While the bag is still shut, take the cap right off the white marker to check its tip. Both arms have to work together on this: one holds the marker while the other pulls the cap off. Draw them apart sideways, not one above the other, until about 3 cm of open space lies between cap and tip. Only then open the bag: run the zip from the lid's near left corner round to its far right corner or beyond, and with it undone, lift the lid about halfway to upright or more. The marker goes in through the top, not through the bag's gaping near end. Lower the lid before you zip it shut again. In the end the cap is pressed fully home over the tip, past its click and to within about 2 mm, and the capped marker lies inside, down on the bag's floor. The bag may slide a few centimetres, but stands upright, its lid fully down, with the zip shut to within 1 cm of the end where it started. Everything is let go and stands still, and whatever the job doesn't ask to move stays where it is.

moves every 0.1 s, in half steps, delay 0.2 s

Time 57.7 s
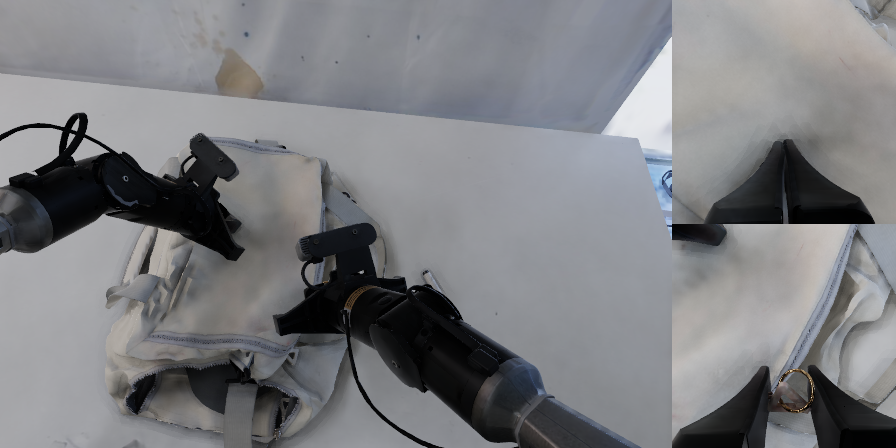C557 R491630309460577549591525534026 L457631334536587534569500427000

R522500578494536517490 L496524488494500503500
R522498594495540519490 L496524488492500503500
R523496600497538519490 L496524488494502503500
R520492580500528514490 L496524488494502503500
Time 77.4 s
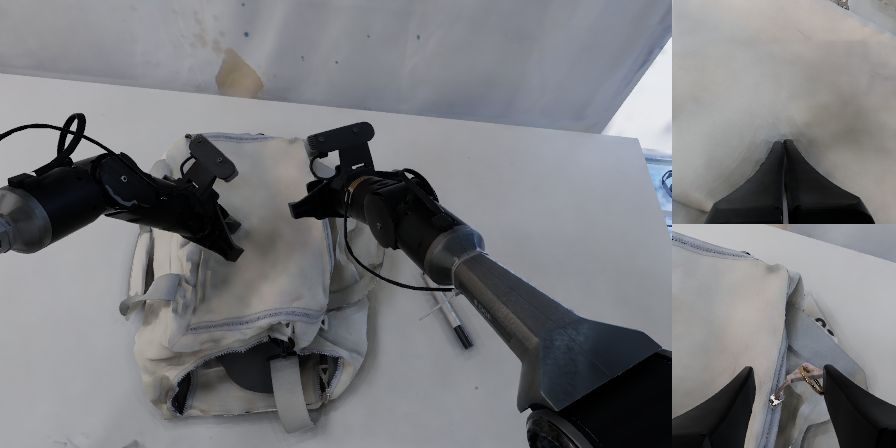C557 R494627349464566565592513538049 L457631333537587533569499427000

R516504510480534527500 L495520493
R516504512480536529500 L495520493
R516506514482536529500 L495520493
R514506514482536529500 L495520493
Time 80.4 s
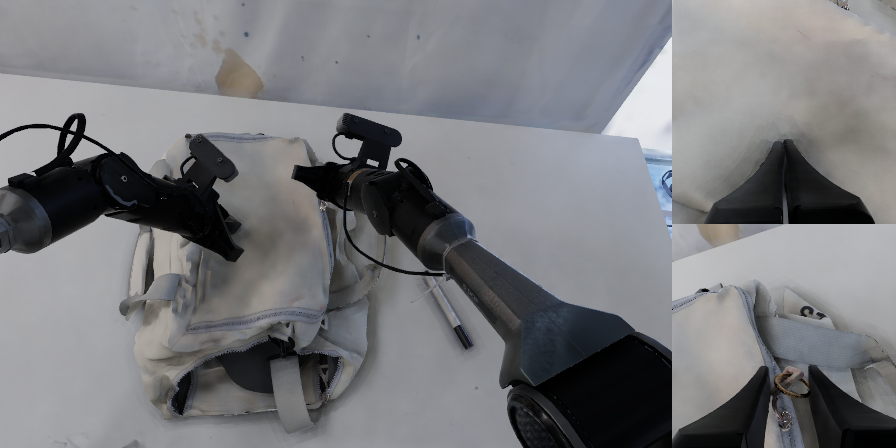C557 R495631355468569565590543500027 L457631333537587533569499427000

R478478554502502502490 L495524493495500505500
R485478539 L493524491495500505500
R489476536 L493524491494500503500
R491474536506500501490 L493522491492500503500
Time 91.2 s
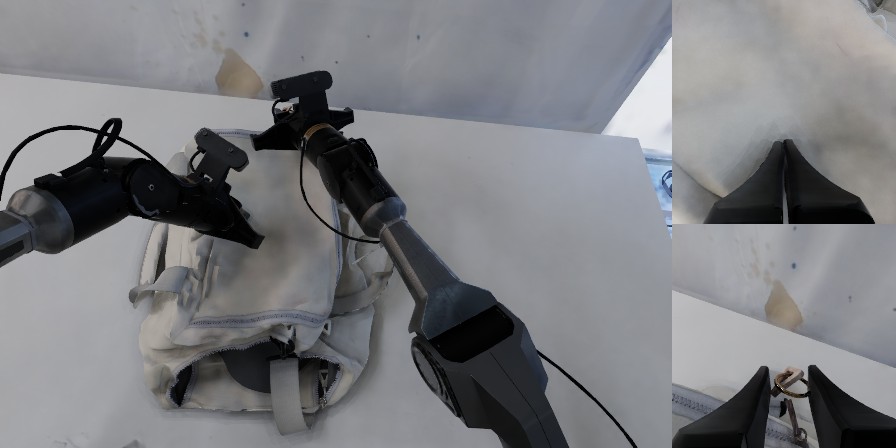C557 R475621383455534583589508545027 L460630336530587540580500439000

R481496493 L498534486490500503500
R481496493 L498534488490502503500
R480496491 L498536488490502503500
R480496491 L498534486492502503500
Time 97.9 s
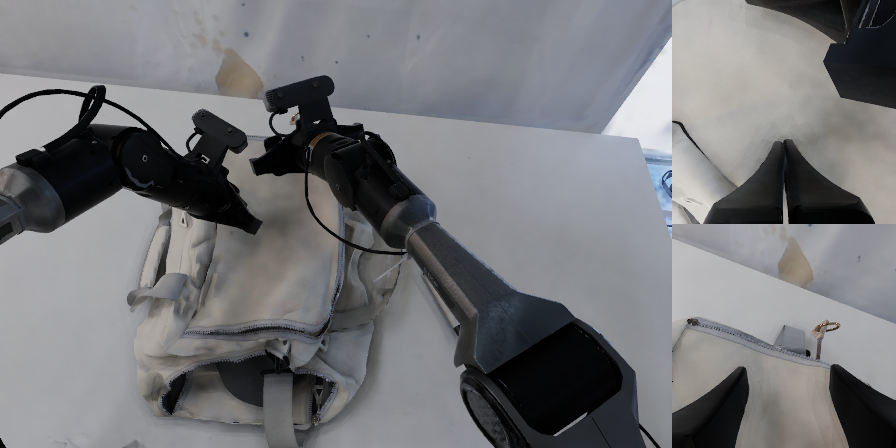C557 R479616363457555572588507548058 L460623336529589535579498439000

R509512495
R509512495
R509512495
R509514495
R509512495
R509512495
R509512495
R509512495
R509512495
R508512497
R506510497
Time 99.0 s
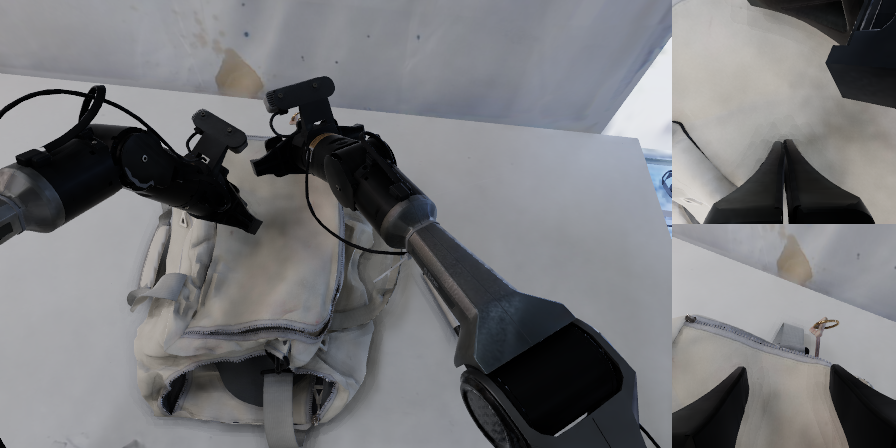C557 R479617363457556571588507547058 L460623336529589535579498439000

R506506499
R506504501
R504504501
R504502501
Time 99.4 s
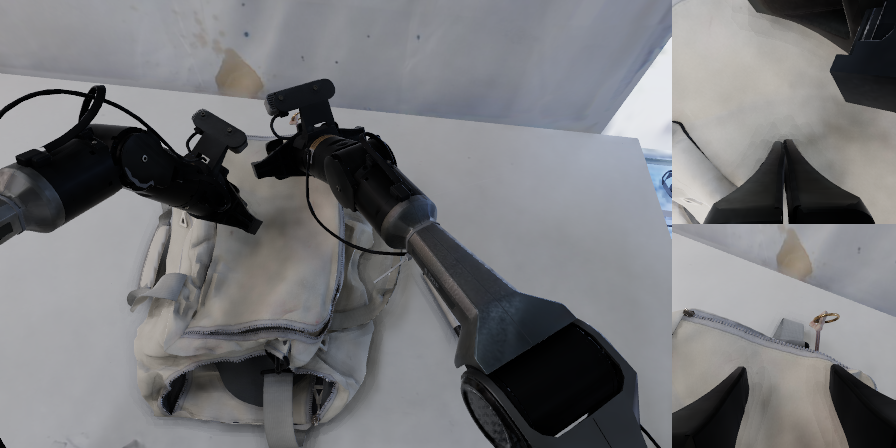C557 R480618362458557571588507547058 L460623336529589535579498439000

R504502501
R504502501
R504502501
R504502501
R504500501
R504500501
hold
R531504491493502493500 L496480486502500500514
R560508483488504488500 L492460471504502499511
R576508479484504484500 L489452463504502499507
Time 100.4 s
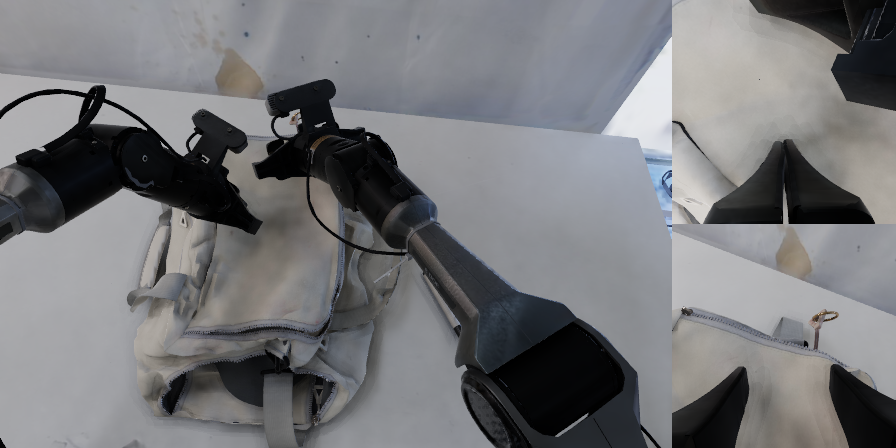C557 R481618362458558570588507547058 L460622336530589536579498439004

R581512474483504482500 L485456452500500498511
R580516466481502483500 L484462446498500498511
R574518465481502483500 L482468446496498499506
R571522459482502485500 L478474436498498500513
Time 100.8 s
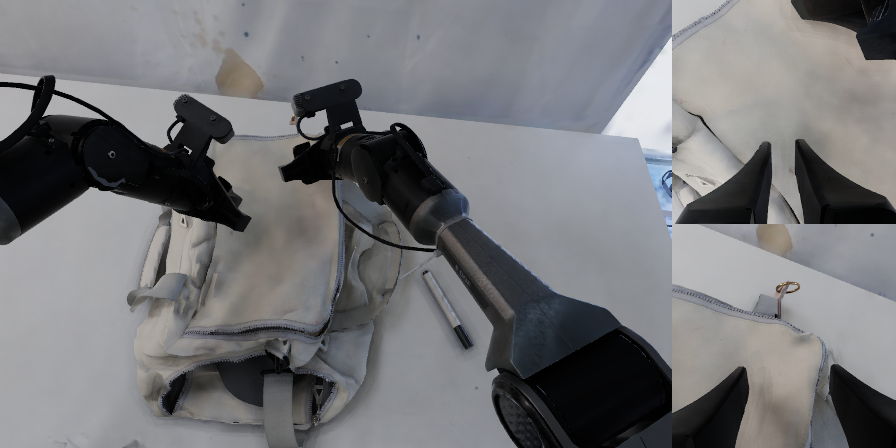C557 R494619358466568565590504543058 L458612331532586540578500438022

R572524455480502485500 L475482427498500500512
R566524456482500487500 L475490427498500500506
R566526454480500487500 L476500421498500498512
R565530450480500487500 L475508415500500498512
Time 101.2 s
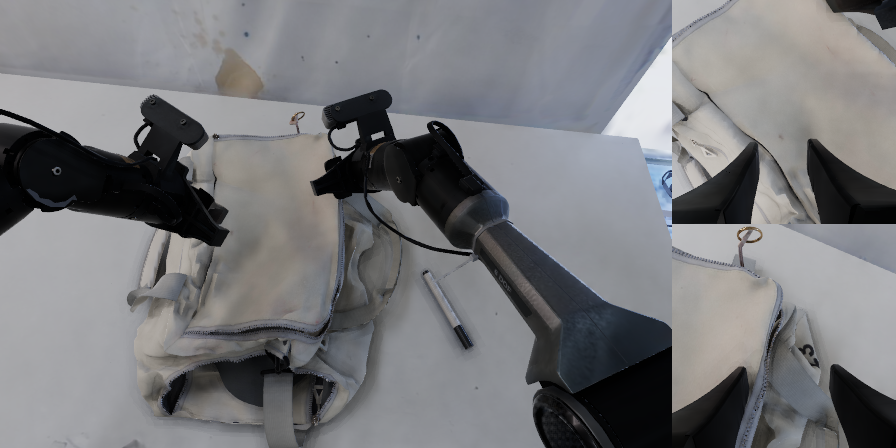C557 R505622351473577558591501542058 L454605321532585542579501438034

R561530449480500489500 L478514416500500498506
R559532445480500491500 L478514416500500498512
R558532443480500491500 L476514417502500498512
R553532446480500491500 L476514421502502498506
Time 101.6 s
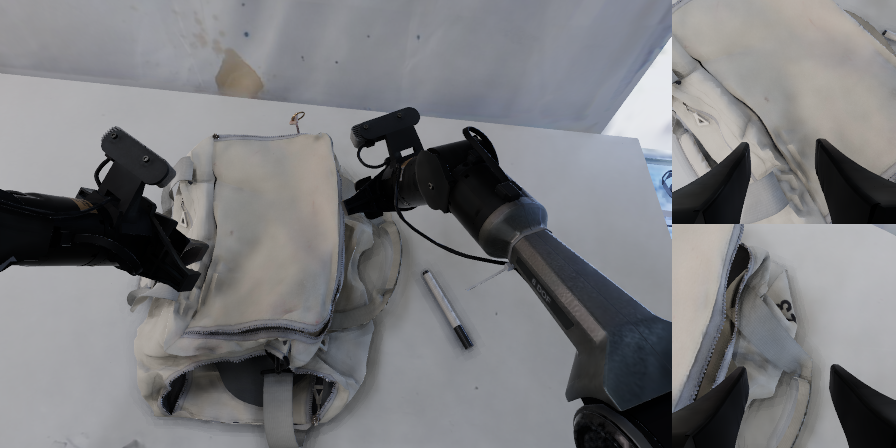C557 R516626343479584550591499541058 L450604308533584544579500439051

R552534442481500493500 L476516419502502498512
R551536438481500493500 L475516415500502498511
R548536440481500493500 L476518419500500498506
R546538439481500495500 L476518417500500498512
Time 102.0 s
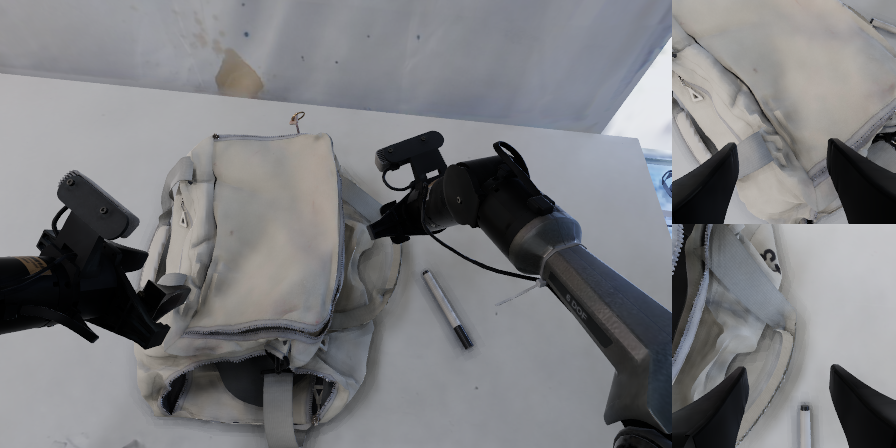C557 R525631333483590541592499540058 L446604296536581547578501438067

R543538437481500495500 L476518417500500498512
R540536440481498495500 L476518421498500498506
R526526456486498498500 L482518446
R521522463488498498495 L488516471
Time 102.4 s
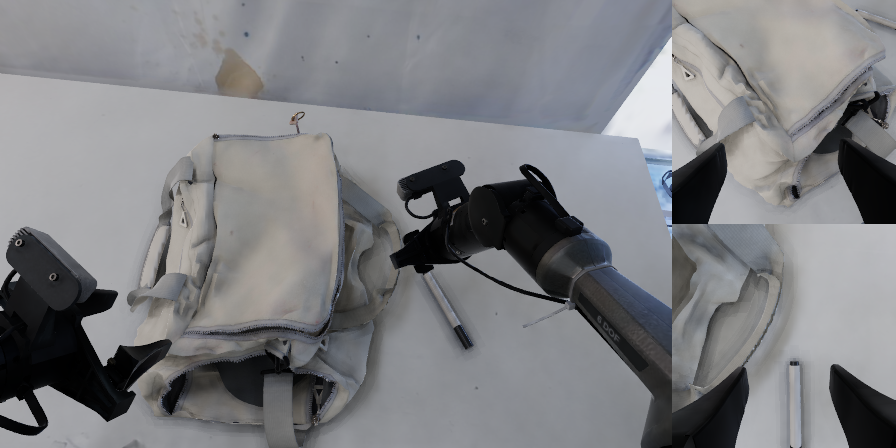C557 R533637324487594532592500539058 L442604282538578550578502437079

R517520465490500499495 L494516489494498503500
R515522467490500499500 L497516492
R514520470492500499500 L497516494
R511516476492498499500 L497516494
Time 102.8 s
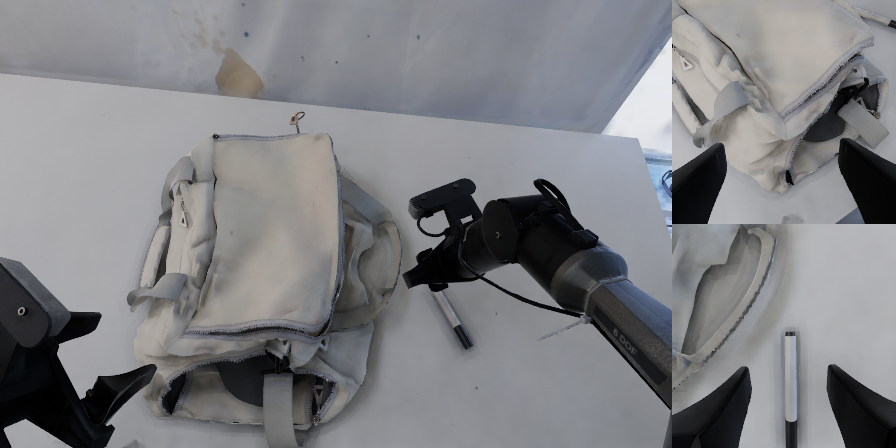C557 R536639318488596527592501539054 L441604279539577550578501438079

R509514478494498499500 L499516494
R509512480 L499516494
R509514480494500501500 L499516494
R508512483 L497516494
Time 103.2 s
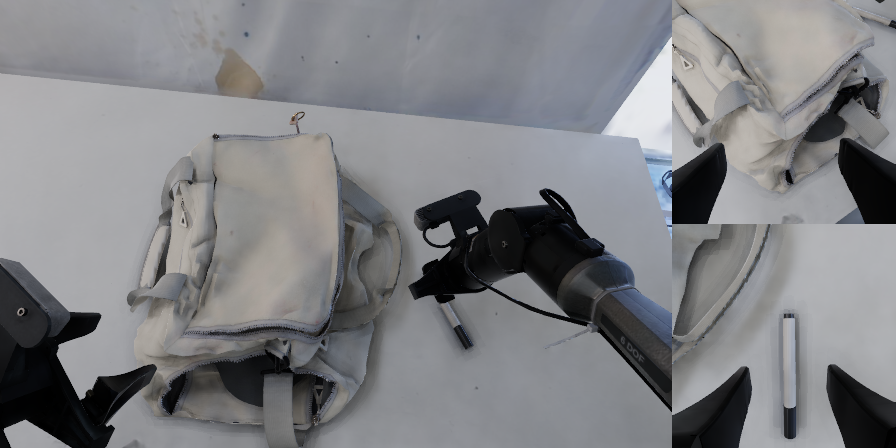C557 R538641315489596524592501539054 L441604279538577551579501438079

R506510487 L497516494
R503508492 L499516494
R499506496 L499516494494502503500
L499516496
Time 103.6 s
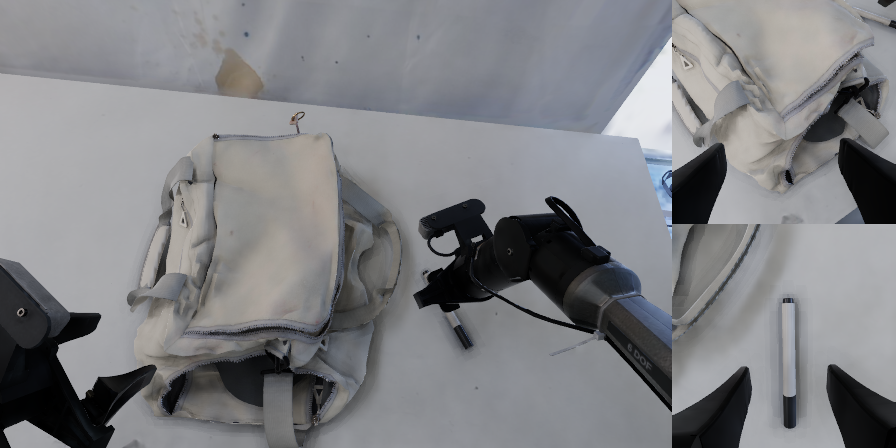C557 R539643313489597522592502539054 L441604279538577551579501438079

L499516494
L499516494
L501514494
L501516494
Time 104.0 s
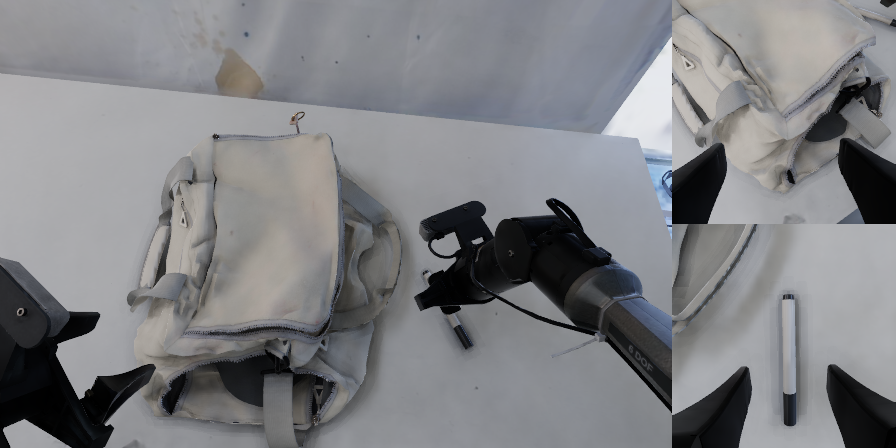C557 R539643312489597522592502539054 L440604280538577551578502438079

L501516494
L501514494
L501514494
L501516494
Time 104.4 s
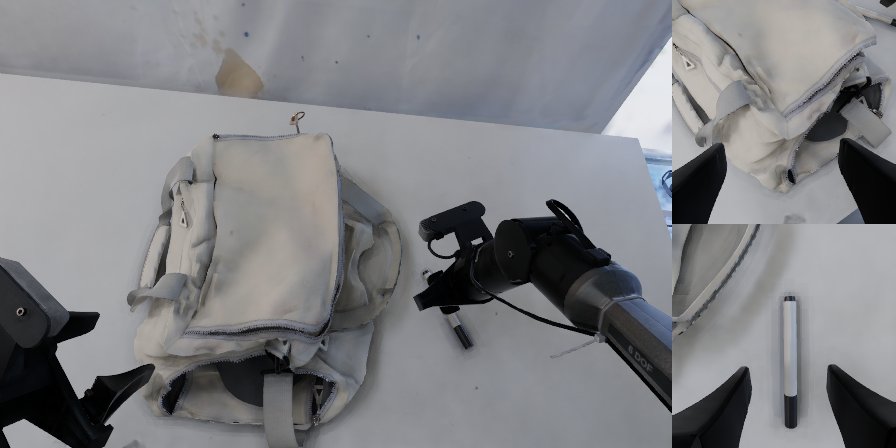C557 R539643313488597522592502539054 L440604280538577551578502438079

L501514494
L501514494
R501526506498502498487 L501514494
R501552510498504498487 L501514494
R500570512498504500486 L501514494
R500574512498504500492 L501514494
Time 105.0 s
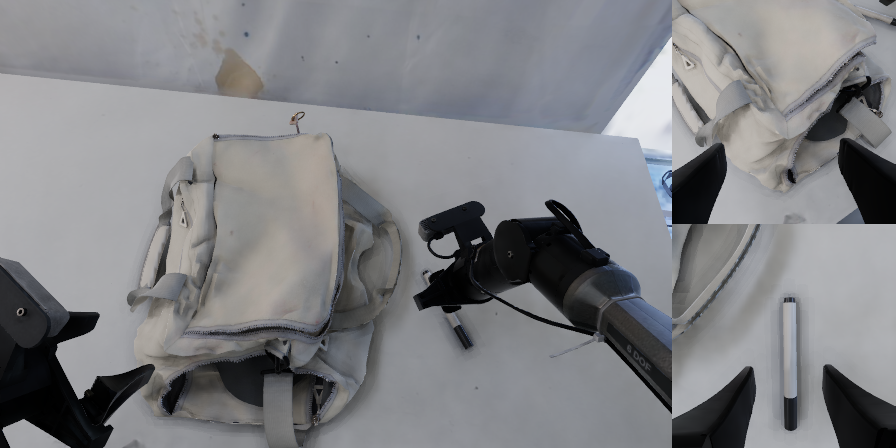C557 R539645313488597522592502539042 L440604280538577551578502438079

R496564513500504500494 L501514494
R496556513 L501514494
R495544507 L501510496
R494538503 L502506498
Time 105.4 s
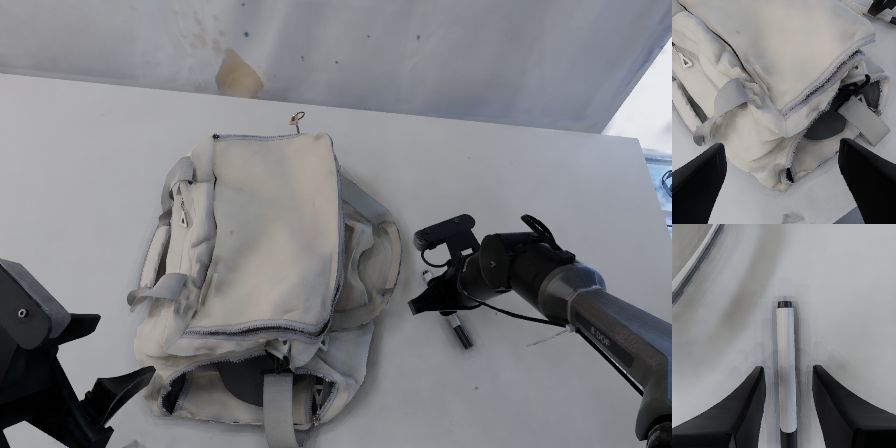C557 R539656315489597522593502538033 L440605279538578550578501438079

R494524499 L502504500
R494514499 L500504500
R495512497 L500504500
R495512495 L500504500
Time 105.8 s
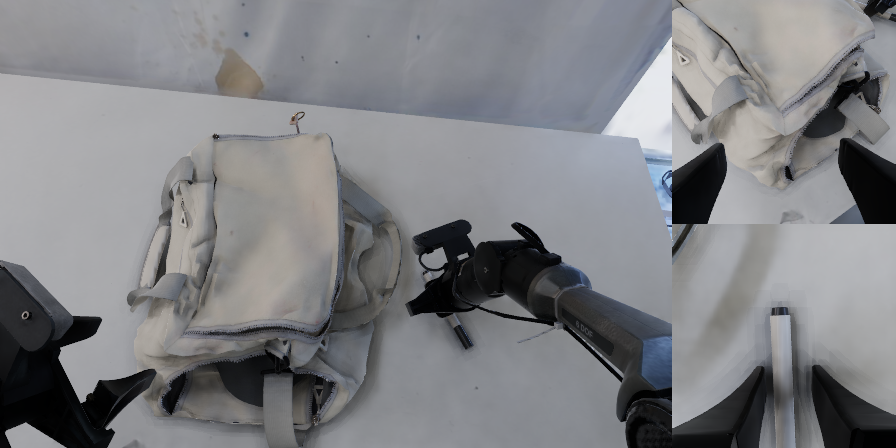C557 R539659316489597524593502537033 L440605279538578549578501437079

R495512495496500501468 L500504500
R495512495496500501468 L500504500
R495512493496498499482 L500504500
R495512491496498499489 L500504500
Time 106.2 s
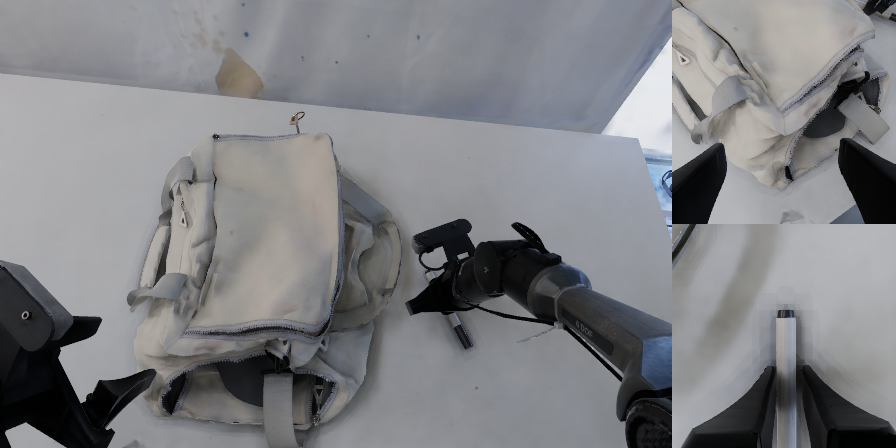C557 R539659317489596524593502536012 L440605279538578549578501437079

R495512491494498499489 L500504500
R495512493496500499489 L500504500
R495490491496494501490 L500504500
R495468491496490501490 L500504500
R487448494498474502490 L500504500
R480432501503462506490 L500504500
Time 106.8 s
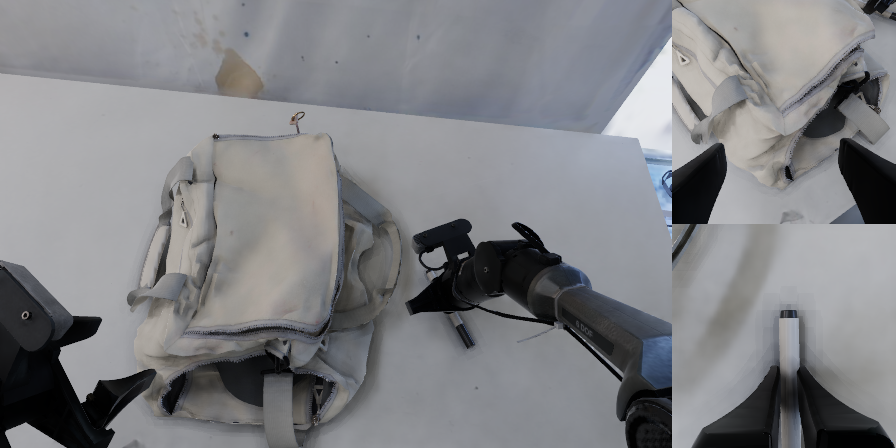C557 R539658316488596523592502538012 L440605279538578549578501437079

R471428508507454507490 L500504500
R463428511509452509490 L500504500
R459440512507450509490 L500504500
R457450512507450509490 L500504500
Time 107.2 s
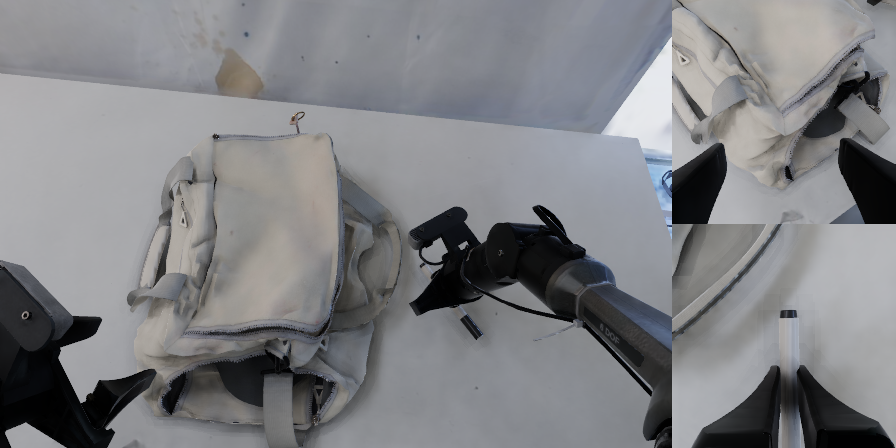C557 R535648317480595522582504558012 L440605279538578549578501437079

R453460513507450509490 L500504500
R449464514507450507490 L500504500
R449470512505454507490 L500504500
R453478507503458506490 L500504500
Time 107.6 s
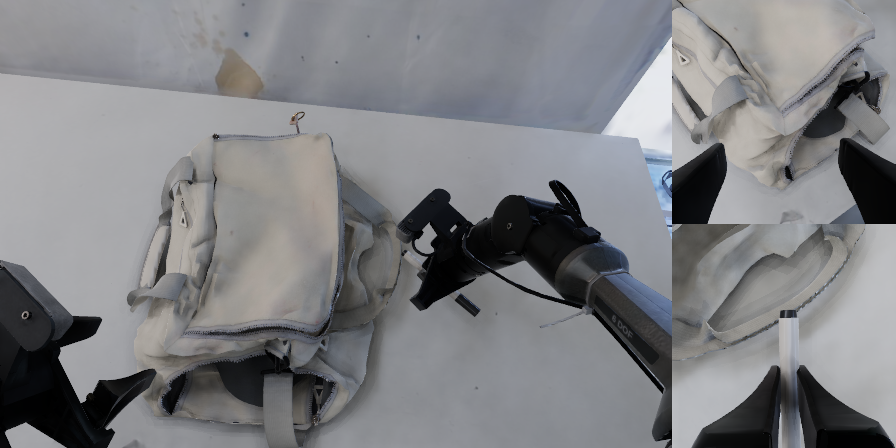C557 R529641320469593521563503578012 L440605279538578549578501438079

R456484504501464506490 L502504500
R468490501501476504490 L502504500
R469492498499480504490 L500504500
R471492498499482504490 L500504500
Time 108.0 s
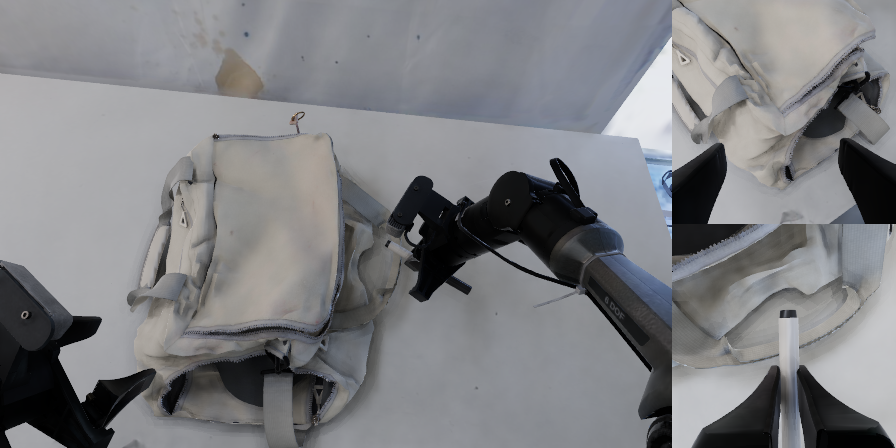C557 R524637322463591518548502588012 L440605279538578549578501437079

R472492500499480504490
R472492500501480504490 L500504500
R471492498500482502490 L500504500
R471492498498482502490 L500504500
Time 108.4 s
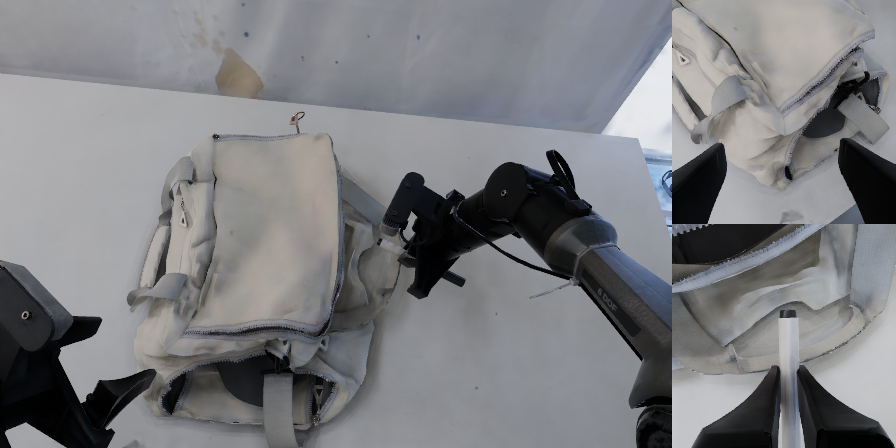C557 R521636323461590517541501591012 L440605279538578549578501437079

R475494498498486502490 L500504500
R481496495498490502490 L500504500
R485498494496494503490
R487498494496494503490
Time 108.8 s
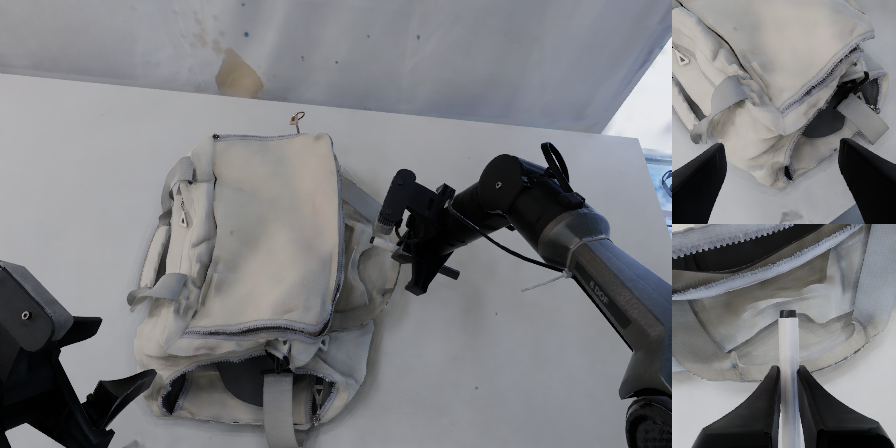C557 R519635324459590515535500594012 L441605279538578549578501437079

R487500494496494501490
R489500494
R489500496
R489500496
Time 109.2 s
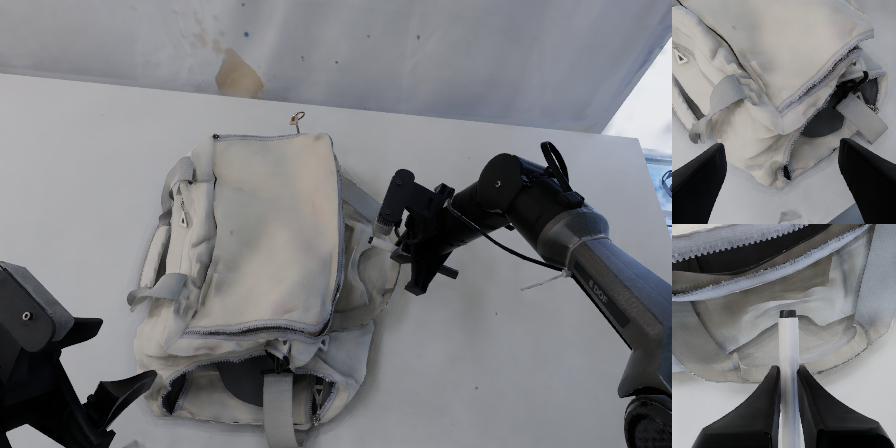C557 R519635323459590515534500594012 L441605279538578549578501438079

R489498496
R491500493
R491500493
R491500493
R491500493
R491500493
R469498496
R449496499
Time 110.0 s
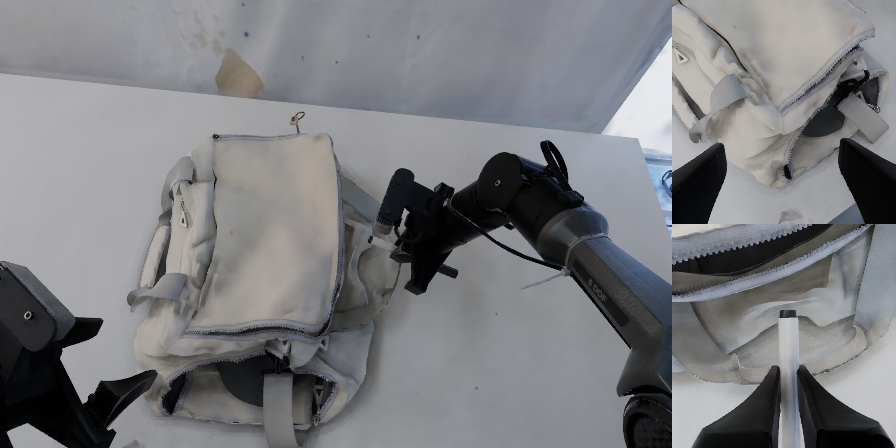C557 R519635323458590514534501594012 L441605279538579549578501438079

R436496503
R434496506
R440494505498502500490
R444492504
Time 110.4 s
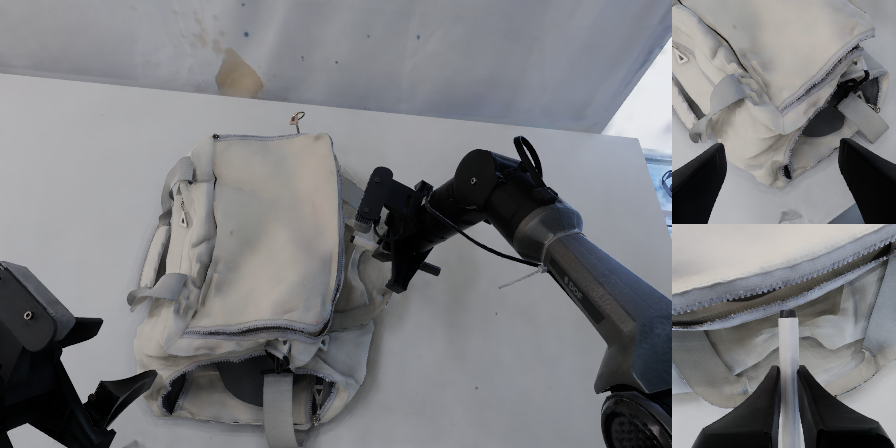C557 R510634324458590513531501595012 L441605279538579549578501438079

R465480499501504504490
R485470494501504506490
R493456491501506510490
R492442489504508514490
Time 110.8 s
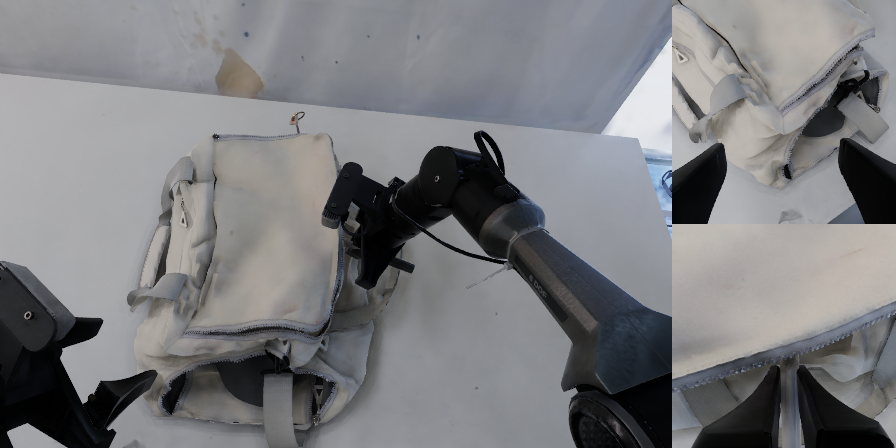C557 R502633324457589513531501595012 L441605279538579549578501438079

R482432487505512518490
R474428488505514519490
R460424488507516523490
R450424489510518525490
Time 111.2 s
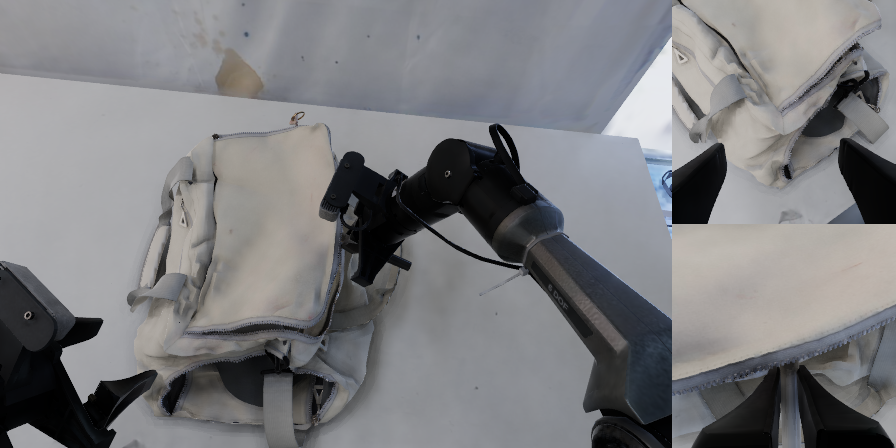C557 R500623322451585517535501594012 L441605279538579549578501438079

R438424489512522527490
R430424490512524529490
R424428491512526529490
R420432492514526528490
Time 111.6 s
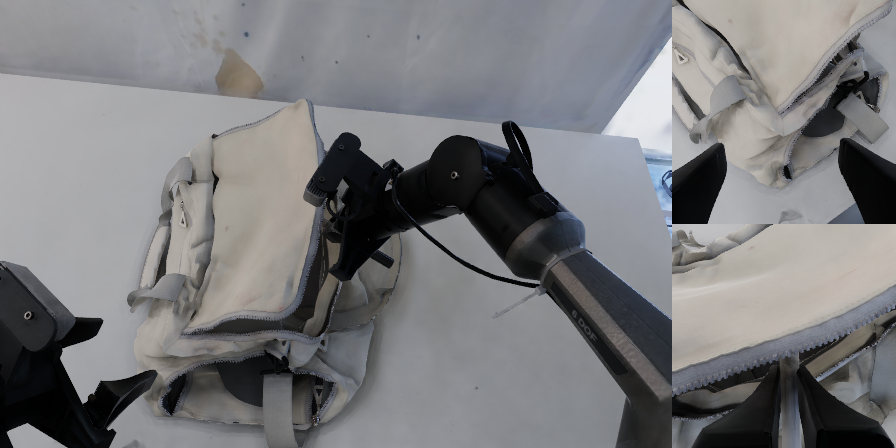C557 R492612321443578526544501590012 L441605279538579549578501438079

R418438494514526526490
R420444494514524524490
R447460498511518517490
R456468500510516515490
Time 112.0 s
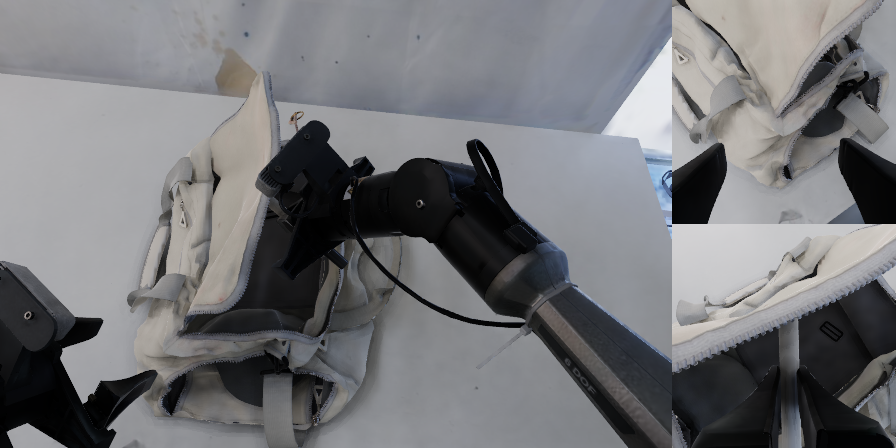C557 R478604319437568538554502584012 L441605279538579549578501438079

R460472500510514513490
R460472502510514511490
R468476501509510509490
R472478502507508507490
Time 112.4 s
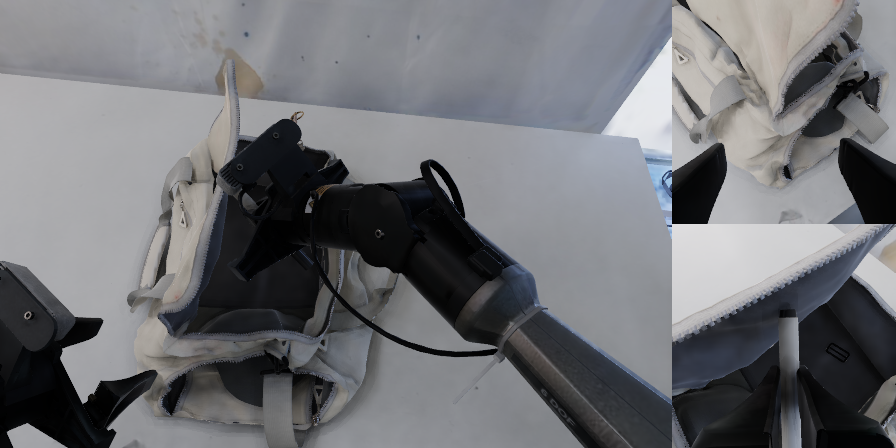C557 R471600318436563545560503580012 L441605279538579549578501438079

R475478506507506507490
R475478506507506507490
R477482505507506505490
R479484507507506505490
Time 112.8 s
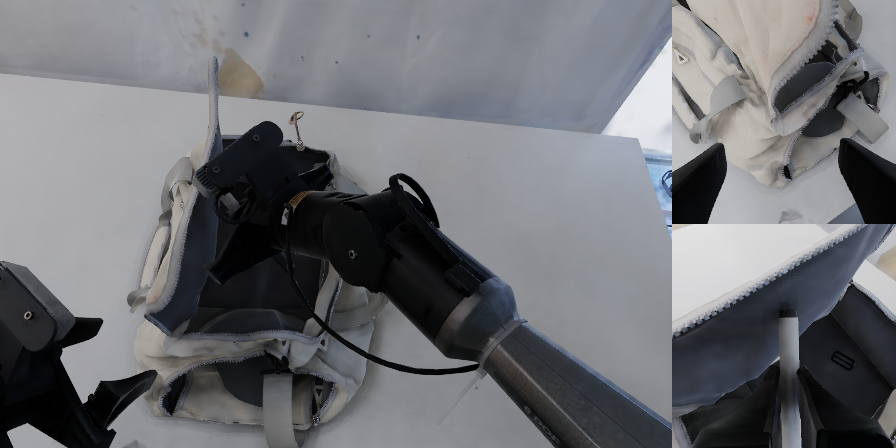C557 R467599317436561548562503578012 L441605279538579549578501438079

R479484507507506505490
R479482507507504505490
R483484507505504505490
R487486506505502505490
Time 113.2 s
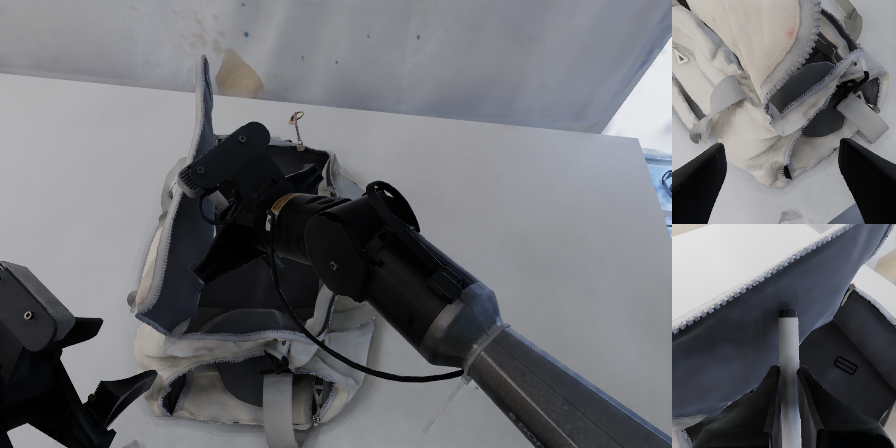C557 R464598317437560550564503577012 L441605279538579549578501438079

R491486507505502505490
R493488507505502503490
R495488507505502503490
R495488507505502503490
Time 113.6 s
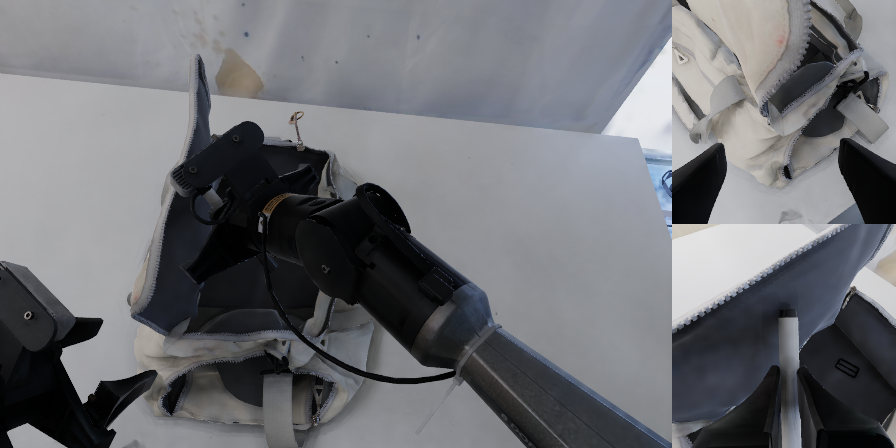C557 R464598317437559550564503577012 L441605279538579549578501438079

R495488505505502503490
R495488505505502503490
R495488505505500503490
R495488507507500503490
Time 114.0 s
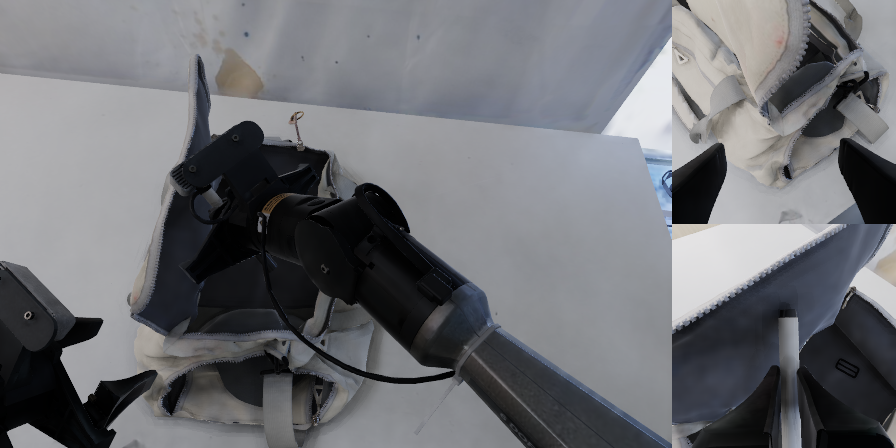C557 R464598317437559550564503576012 L441605279538579549578501438079

R495488507507500503490
R495488507505502503490
R495488507505502503490
R495488507505502503490
R507512521500502498490
R521534535495504491490
R528548540490506487490
R539558547487508484490
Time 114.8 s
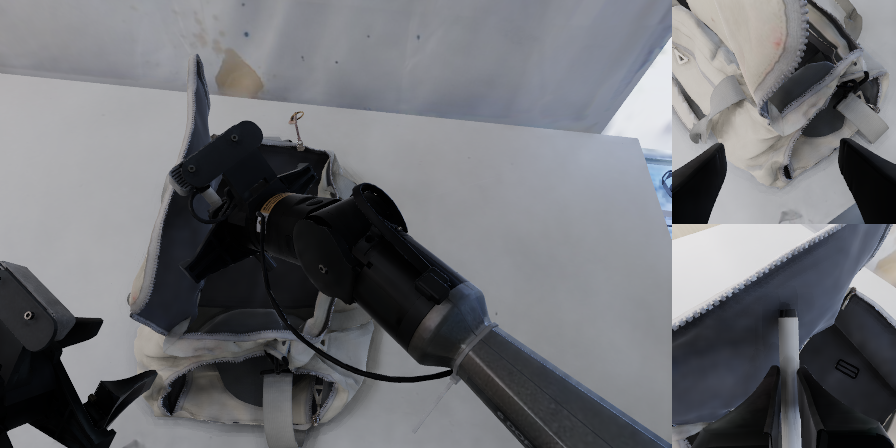C557 R464600319438561550564503576012 L441605279538579549578501438079

R542562548487508484490
R540558549487506484490
R535562547485506482490
R533566544485506480490
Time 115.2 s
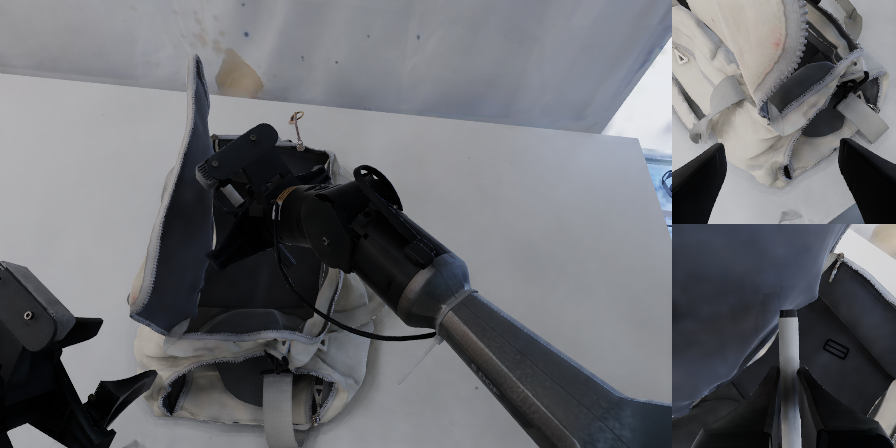C557 R469611325446570546568504574012 L441605279538579549578501438079

R528562538487506482490
R519570534485504480490
R509576531483504480490
R505564523483504482490
